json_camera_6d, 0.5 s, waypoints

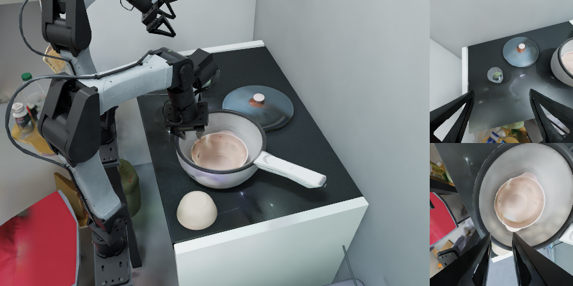R -59 -21 997, 10 56 83, 99 -5 -9, 36. L -133 -367 1203, 69 42 58, 7 77 -64, 94. Camera 852, 1 -71 -70
{"right": {"position": [-0.059, -0.021, 0.997], "rotation": [0.007, -0.830, 0.558, 0.995, -0.050, -0.087], "gripper": 0.036}, "left": {"position": [-0.133, -0.367, 1.203], "rotation": [0.718, -0.479, -0.505, 0.067, 0.769, -0.635], "gripper": 0.094}}

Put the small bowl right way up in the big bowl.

{"right": {"position": [-0.061, 0.080, 0.943], "rotation": [0.405, -0.892, 0.200, 0.877, 0.318, -0.359], "gripper": 0.092}, "left": {"position": [-0.133, -0.367, 1.203], "rotation": [0.718, -0.480, -0.504, 0.068, 0.769, -0.635], "gripper": 0.095}}
